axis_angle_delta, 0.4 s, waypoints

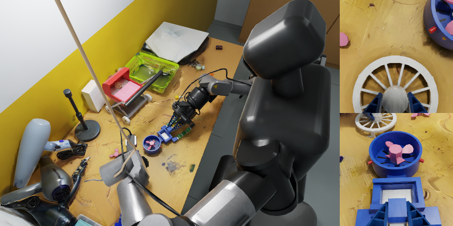R 347 15 50, 35 75 -57, 90 -43 0, 18. L 403 236 33, 24 -35 -91, -83 -56 0, 26. Camera 118 469 866, 27 -53 -81, -89 -45 0

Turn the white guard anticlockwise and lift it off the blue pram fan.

right position: 0.0 -0.2 -0.4; rotation: -0.64 0.74 -0.21 0.7; gripper: 0.0
left rotation: -0.55 0.38 0.75 0.1; gripper: 3.7
